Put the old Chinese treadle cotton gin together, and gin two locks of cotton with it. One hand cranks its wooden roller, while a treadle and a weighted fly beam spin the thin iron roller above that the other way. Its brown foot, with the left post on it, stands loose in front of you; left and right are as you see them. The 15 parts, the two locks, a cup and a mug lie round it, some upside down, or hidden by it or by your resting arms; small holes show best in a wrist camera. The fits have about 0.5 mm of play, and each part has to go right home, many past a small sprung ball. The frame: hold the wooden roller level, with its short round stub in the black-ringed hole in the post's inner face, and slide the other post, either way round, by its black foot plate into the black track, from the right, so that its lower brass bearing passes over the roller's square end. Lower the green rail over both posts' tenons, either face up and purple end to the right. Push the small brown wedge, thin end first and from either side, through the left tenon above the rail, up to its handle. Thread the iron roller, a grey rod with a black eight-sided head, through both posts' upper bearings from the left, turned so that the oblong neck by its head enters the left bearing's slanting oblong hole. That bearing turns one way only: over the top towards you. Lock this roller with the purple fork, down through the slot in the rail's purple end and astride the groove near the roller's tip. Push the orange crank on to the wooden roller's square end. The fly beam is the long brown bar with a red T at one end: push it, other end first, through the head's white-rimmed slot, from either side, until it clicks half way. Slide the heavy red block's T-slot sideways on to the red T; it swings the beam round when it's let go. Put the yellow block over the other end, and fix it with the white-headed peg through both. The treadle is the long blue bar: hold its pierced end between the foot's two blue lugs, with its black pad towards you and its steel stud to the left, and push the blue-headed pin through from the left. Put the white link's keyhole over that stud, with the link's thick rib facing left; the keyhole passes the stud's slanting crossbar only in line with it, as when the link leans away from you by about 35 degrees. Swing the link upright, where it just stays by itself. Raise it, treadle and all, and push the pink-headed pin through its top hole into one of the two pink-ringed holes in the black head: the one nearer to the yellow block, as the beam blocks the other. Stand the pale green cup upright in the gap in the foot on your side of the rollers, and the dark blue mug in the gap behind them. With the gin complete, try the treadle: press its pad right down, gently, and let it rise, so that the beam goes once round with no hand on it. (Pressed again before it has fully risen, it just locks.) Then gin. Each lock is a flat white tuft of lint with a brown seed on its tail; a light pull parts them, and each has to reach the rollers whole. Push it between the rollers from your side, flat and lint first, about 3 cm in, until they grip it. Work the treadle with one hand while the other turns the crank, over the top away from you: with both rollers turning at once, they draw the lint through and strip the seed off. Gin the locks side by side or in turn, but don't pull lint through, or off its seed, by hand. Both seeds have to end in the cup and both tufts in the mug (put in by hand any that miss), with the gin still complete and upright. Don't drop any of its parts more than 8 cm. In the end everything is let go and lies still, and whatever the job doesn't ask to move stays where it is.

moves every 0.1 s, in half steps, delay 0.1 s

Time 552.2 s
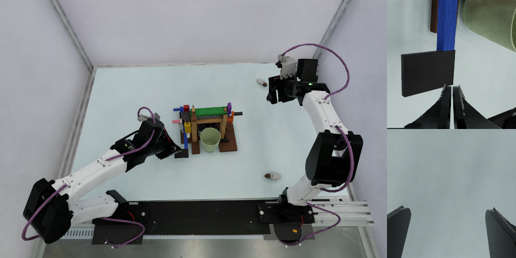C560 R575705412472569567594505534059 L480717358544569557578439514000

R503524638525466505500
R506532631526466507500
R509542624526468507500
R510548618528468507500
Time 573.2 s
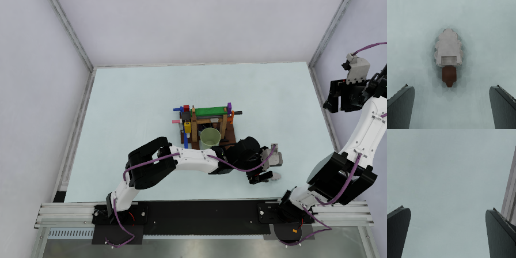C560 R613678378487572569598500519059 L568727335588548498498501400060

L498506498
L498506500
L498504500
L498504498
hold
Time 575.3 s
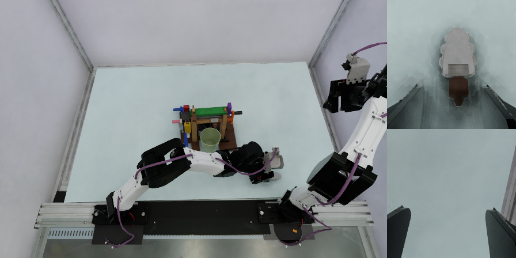C560 R613678378487572569598500518059 L572739337588548500500501400044

L505500493
L503500493
L503502493
L501502496
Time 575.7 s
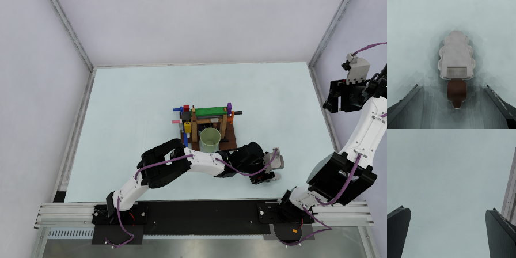C560 R613678378487572569598500518059 L572738337588548501500501400044

hold
hold
L498502502
hold
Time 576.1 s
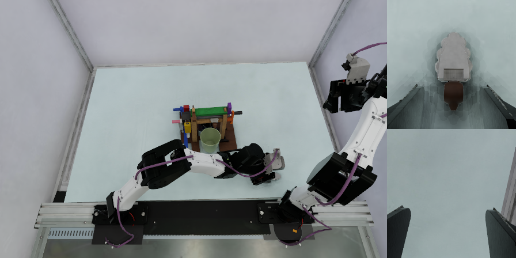C560 R613678378487572569598500518059 L572738337588548502501501400044

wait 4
L500508500
L502514498
L502512498500500500460
L500508498500500500460
L500500498500500500469
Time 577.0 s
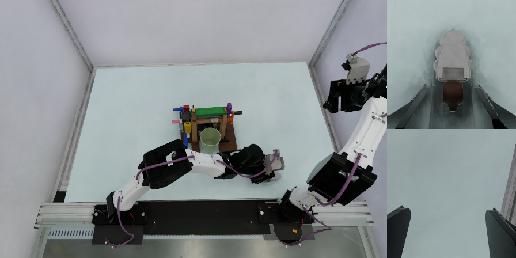C560 R613678378487571569598500518059 L573740336588548501501500400022

L498502500502500502487
L498502498502500502487
L498502498500500502487
hold
hold
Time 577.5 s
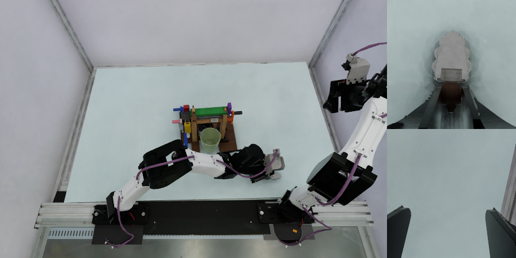C560 R613678378487572569598500518059 L573740337588548502502501400014

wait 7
L500474500
L500448500
L489418506497492505490
L480390512495482505490
L468380522493468507490
L465378531491458504490
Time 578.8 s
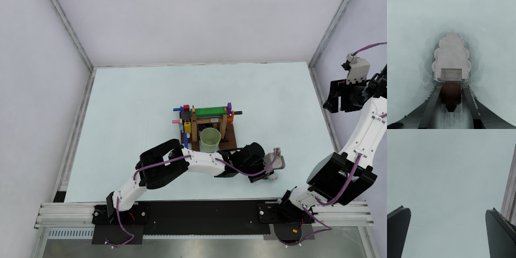C560 R613678378487572569598500518059 L568736337583555505507499400014

L458400536491450504490
L448426538489444506490
L441446542489440508490
L436456540490440510490
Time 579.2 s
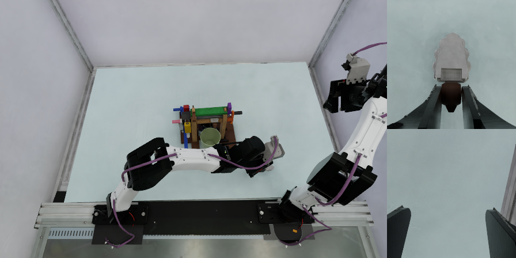C560 R613678378487572569598500518059 L562726342578560521529496405014

L430456539491438508490
L426456540493438507490
L424452539497436505490
L422452539499436504490
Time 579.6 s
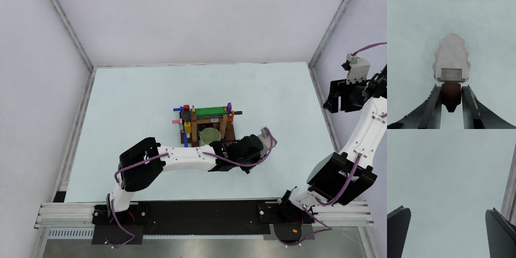C560 R613678378487572569598500518059 L552723347565565538554495416014

L417454538500436502490
L415456536500434502490
L411456533504434501490
L410454531506434501490
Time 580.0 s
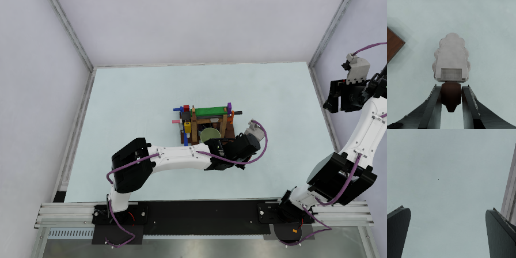C560 R613678378487572569598500518059 L541720352550568554575497434014

L409452525508434501490
L407452523512434500490
L404452520514434499490
L404450518518434499490
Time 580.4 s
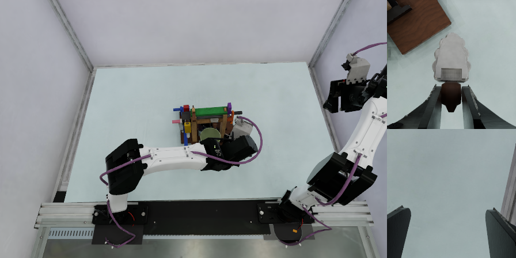C560 R613678378487572569598500518059 L531717354534567566589500454014

L404446518524436498490
L404442518528438497490
L405434526533442494490
L407428534539444493490
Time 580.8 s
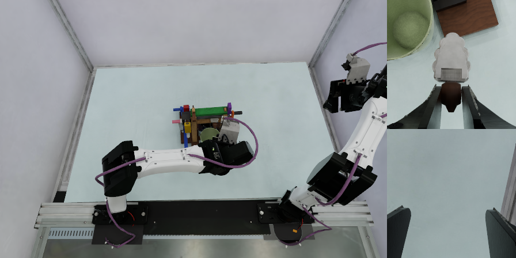C560 R613678378487572569598500518059 L518712355512561578598504481014

L413426555539452493490
L418430572539458493490
L433444576532470496490
L445456575524476498490
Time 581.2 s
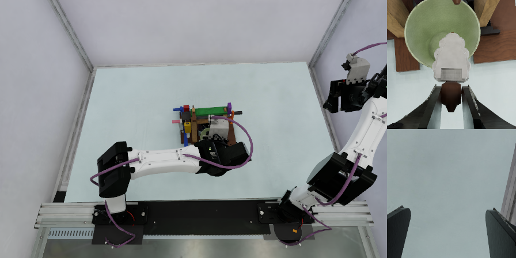C560 R613678378487572569598500518059 L509705361500550587600503499014

L464462556518484497490
L478468533516490497490
L483472517512494500490
L482472513512494500490
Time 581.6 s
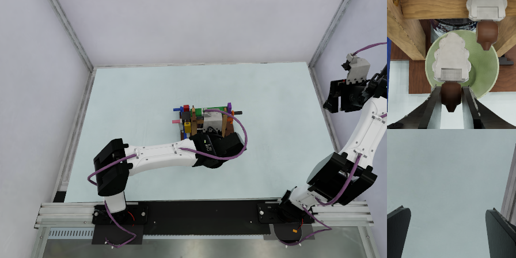C560 R613678378487572569598500518059 L507704366496547588600501504014

L482472512510496500490
L482474512510494500490
L484476511510496500490
L488482510508496501490
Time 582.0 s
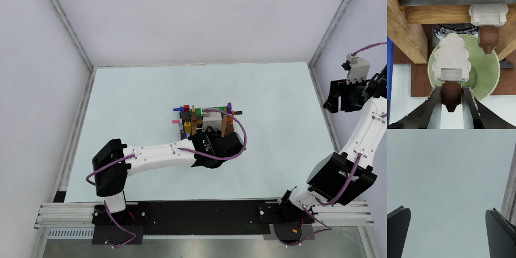C560 R613678378487572569598500518059 L506701367496544590600500504014

L491494508
L497500505
L498506500
L502506498
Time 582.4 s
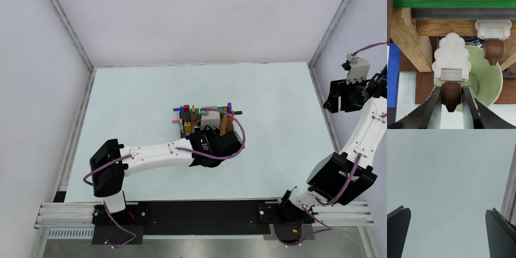C560 R613678378487572569598500518059 L504700368495542591600501506014

L502506498
L502504498
L502504500
L502504498
L502504500
L502504500
L502504500
L501504506
L501502514
L500502522
L501502526
L505504526
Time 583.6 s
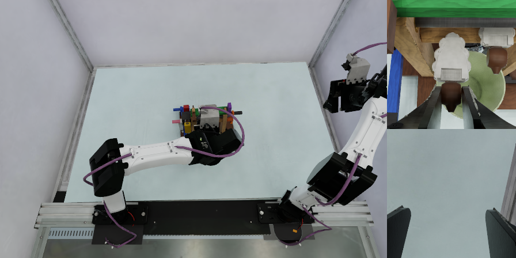C560 R613678378487572569598500518059 L503699370493541591600501507014

L508506523
L510508521
L510508521
L510506519
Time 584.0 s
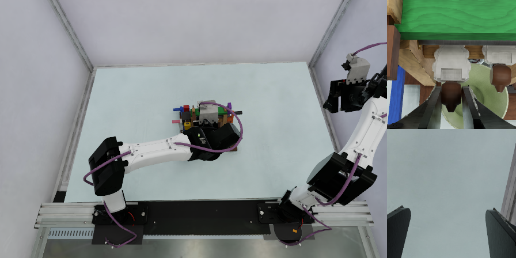C560 R613678378487572569598500518059 L503699373493542591600502507014

L510506521
L510504521
L510504523502500498490
L512504518
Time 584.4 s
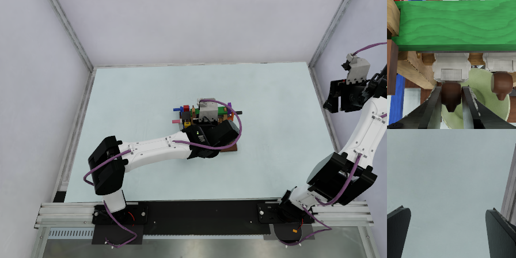C560 R613678378487572569598500518059 L503700375494543590600503506014

L511502514
L510500512
L510500510
L510500510
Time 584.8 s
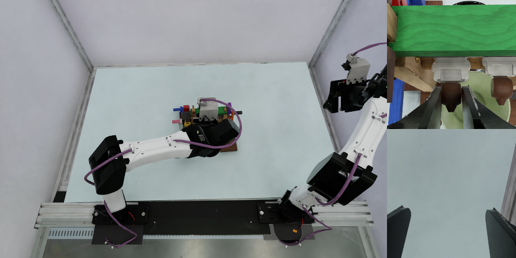C560 R613678378487572569598500518059 L503700376494542590600503506014

L510500510
L510500508
L507498507
L507496503
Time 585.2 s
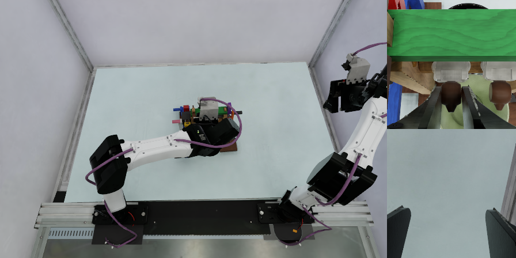C560 R613678378487572569598500518059 L503700377493542590600502506014

L506496501
L506496501
L504496499
L504496499
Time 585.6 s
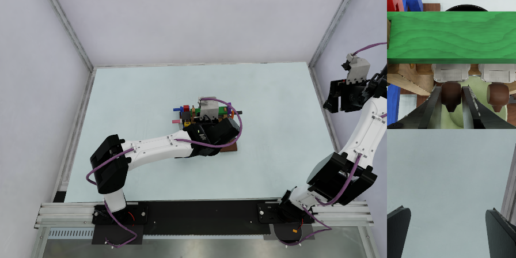C560 R613678378487572569598500518059 L504700377493542591600502506014

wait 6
R485504507501488496500 L502502498
R468508514505478493500 L502504498
R445514522508464488500 L502504498500500502514
R428514528514454485500 L502502498500500502510
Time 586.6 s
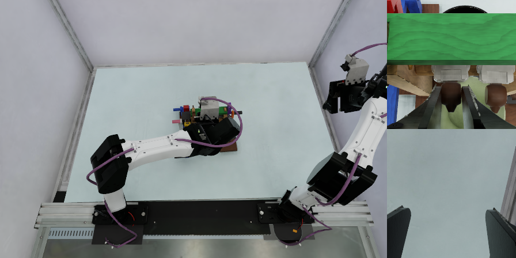C560 R611680378485572567597499523059 L504700377494542591600502506014

R416506530517448483500 L503488485500500502509
R414502530521446484500 L501476473
R414500528525444483500 L497466462
R413504526526444485500 L493464452497500507500
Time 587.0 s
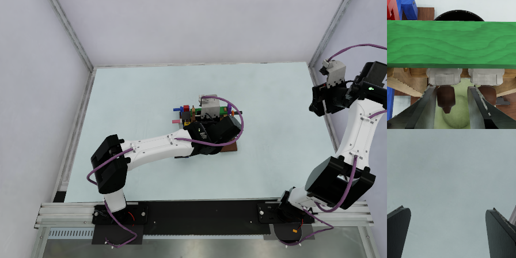C560 R601683381476571566590492542059 L506697377495541591600499506024

R413506522526444485493 L487466450498498509500
R410504521526444485493 L481468453496496509500
R410504517528444487490 L477470453493496507500
R409504513528444487494 L477474453491496504500
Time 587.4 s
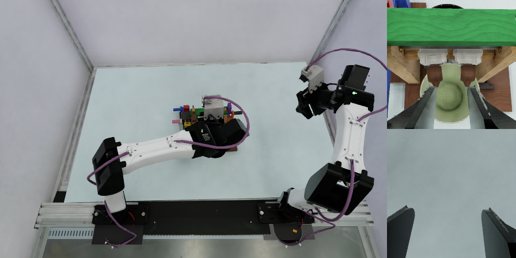C560 R588687383463567564575481564051 L509689370498542591600495505024

R408504509528444489492 L474498456481496497500
R408504507528444489495 L474518458472498489500
R405504503528444489493 L474540458463502478491
R406506497529444491500 L473548454460504469491
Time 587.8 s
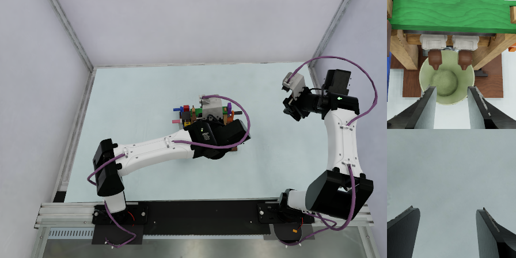C560 R576690383451564560555470578043 L509688365500549587599490506021

R405506491531444492500 L459550445459504463488
R406506489531444492500 L456546441460504459494
R406504485531444494500 L454546437459506457492
R405504483531444494500 L450546438459506457500
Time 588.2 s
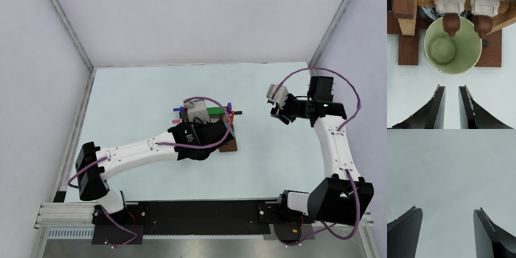C560 R563693381440560553533458585040 L502694359510562578596474508007

R408506476532446496500 L446544451462506460493
R409506470532446496500 L448540463462506462500
R413506467532448498500 L457536477467508467500
R415502467533448500500 L463534485470510471500
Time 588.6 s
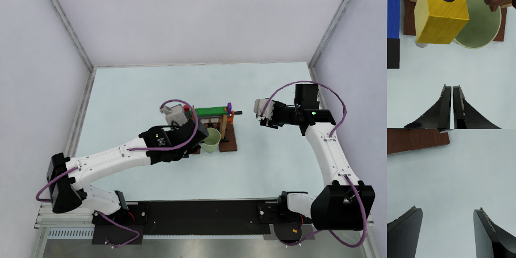C560 R552696376431556545511447584040 L492699355522570568590458514000

R430502472527456501500 L469534487477512476500
R443498476521464502500 L472534489480516477500
R461494487515476503500 L472536491484516479500
R472494489511482504500 L473536495488518478500
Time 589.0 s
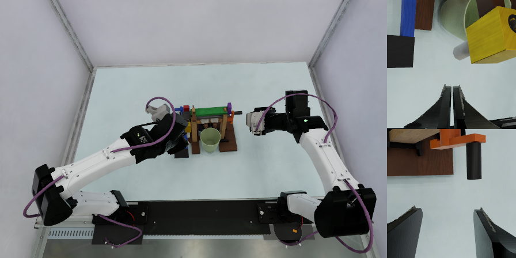C560 R544698373425553539497439579040 L485702357530572563584449519000

R480494491507488503500 L477544496492518479500
R482494491503490504500 L481550495494520481500
R482496491501490504500 L489560494497520482500
R482496491501490504500 L497566492499518486500
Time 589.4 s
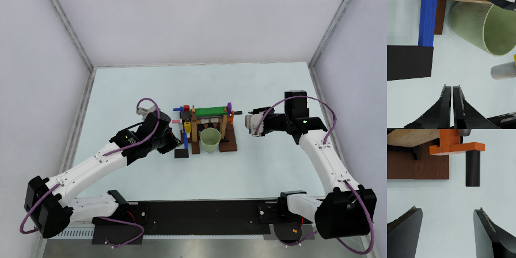C560 R544697373424552538496437578040 L480708359537571560580443519000

R484498493501492504500 L504560489500516488500
R491498496500494502500 L510550486500514490500
R495500497 L510528488501512492500
L508516490501510494500
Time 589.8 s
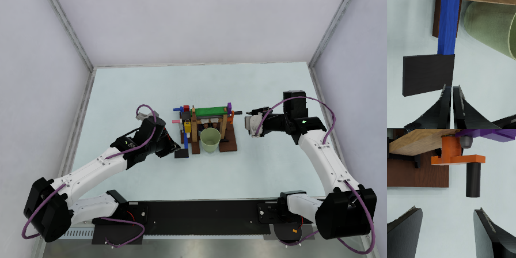C560 R542696372422551536494436577040 L479716359540570559579441517000

L506512489499508496500
L502514487499508496500
L501516486498508498500
L499518484496508499500
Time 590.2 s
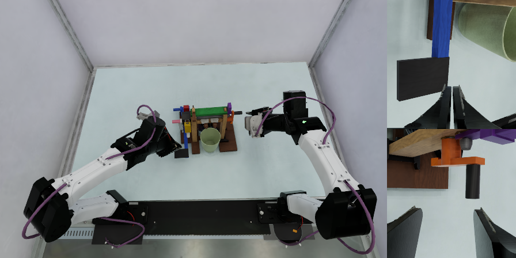C560 R542696372421550536494436576040 L480715359542568559578439515000

L499516484496506499500
L500508490
L501502494
hold
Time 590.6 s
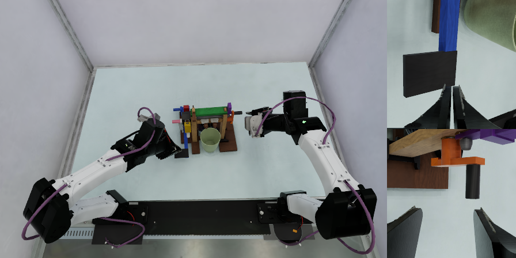C560 R542696372421550536494436576040 L480717357544569557578439514000

hold
hold
hold
R501498506490500500500
R502496512482500499500
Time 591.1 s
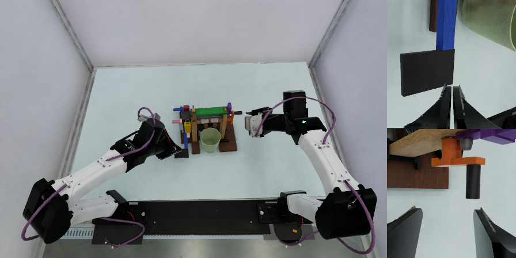C560 R542697372422551535494437577040 L480717357545569557578439514000

R501488516474498501500
R499474518476496502500
R499470514476496504500
R502474510474496505500
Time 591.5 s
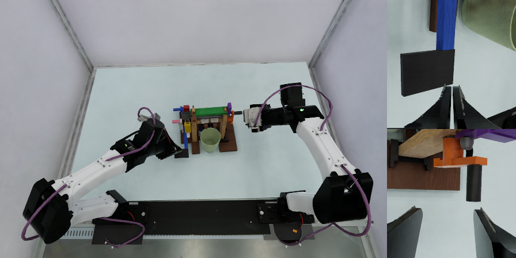C560 R541697375422555528492447584040 L480717357545569557578439514000

R504478509471496505500
R506478509471498505500
R505478507469498508500
R505478505469498508500
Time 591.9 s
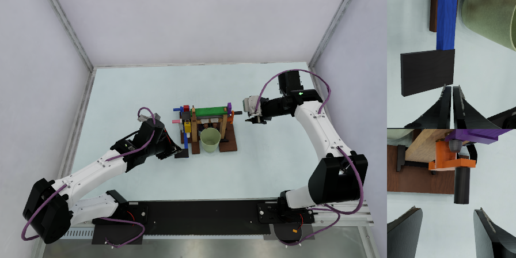C560 R541695378420558517491461591040 L480717357545569557578439514000

R505478505467498510500
R505478505465500511500
R503480506463500511500
R501480504461500511500
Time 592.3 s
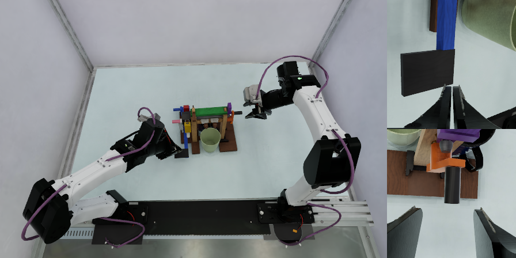C560 R541694380419558508490473596040 L480717357545569557578439514000

R497484505460500514500
R497490505456502514500
R489500498464502513500
R485506495472502511500
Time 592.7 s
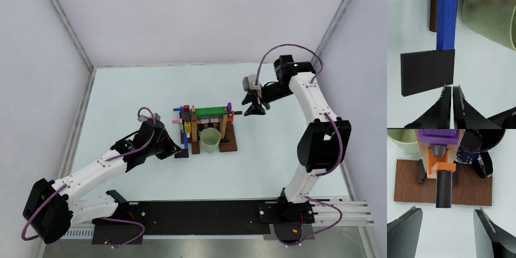C560 R539695383417556497490491599040 L480717357545569557578439514000

R488502488481504510500
R484498491489504508500
R484504491491504508500
R484510493493502505500
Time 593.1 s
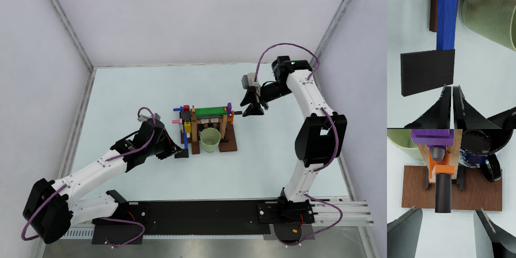C560 R538697383416554494491498600040 L480717357545569557578439514000

R487504494495502505500
R487498498497502507500
R487502496497504505500
R485506495497504505500
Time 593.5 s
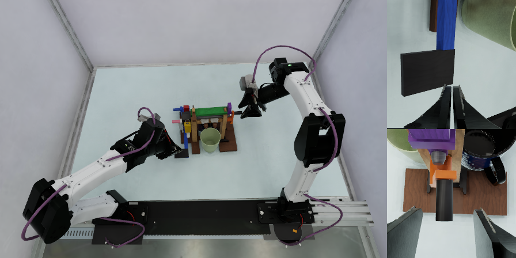C560 R537699382416553493491499600040 L480717357545569557578439514000

R485504495497502505500
R489494498
R494486499501502506500
R498486498501504506460
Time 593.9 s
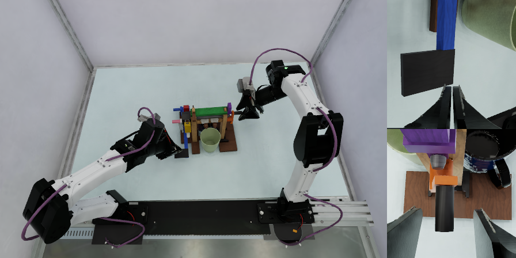C560 R535701382416553492491500600040 L480717357545569557578439514000

R497486496501504506460
R497486496499502504473
R497486494501502504488
R497486494501502504488
